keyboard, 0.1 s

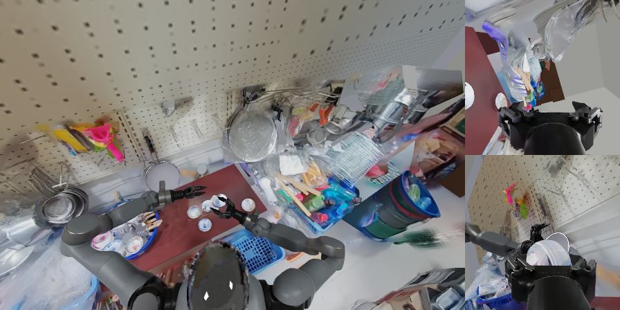R -81 1000 541, -88 -31 35, 26 30 92, 87. L -127 973 600, 96 8 28, 16 -95 -26, 101. Camera 1245, 1 75 66, 100 -2 0

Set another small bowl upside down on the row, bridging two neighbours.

R> d17 r15 w15 j5 x17 L> d15 r10 w3 k1 q1 l4
